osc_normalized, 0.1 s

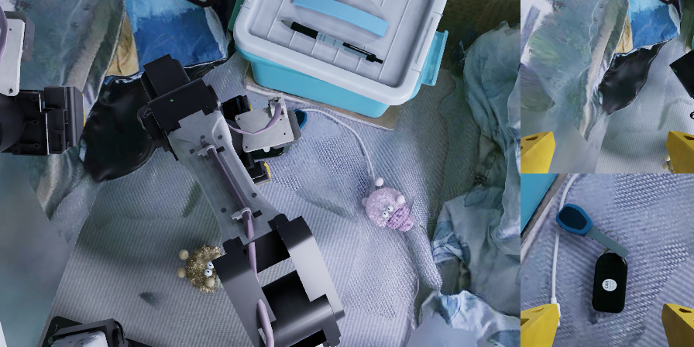R 354 64 54, 30 -39 -87, -84 -53 -5, 67. L 255 285 318, 47 13 -87, 25 -97 0, 74. Camera 114 -18 954, 22 7 -97, 30 -96 0

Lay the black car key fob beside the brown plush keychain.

[0.008, 0.000, -0.030, -0.011, 0.006, 0.010, -0.46, 0.000, 0.000, 0.000, 0.000, 0.000, 0.000, -0.57]
